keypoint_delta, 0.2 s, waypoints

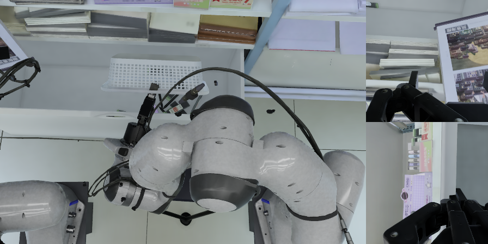R -53 957 323, 33 -37 87, 2 92 38, 6. L -433 779 347, 0 88 47, -100 1 -3, 89. Camera 1453, 3 97 23, 100 -3 0

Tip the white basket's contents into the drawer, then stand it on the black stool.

R502498501501505501500494497
